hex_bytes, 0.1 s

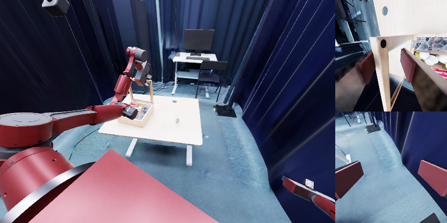R 682 688 230, 39 67 63, 84 0 -54, 92. L -160 386 852, 16 85 51, -26 53 -81, 38. Base. Head 31 39. Camera 674, 0 63 78, 100 0 0

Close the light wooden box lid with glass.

8008008008008008000107FD82E7E88078057FF984800800800800800
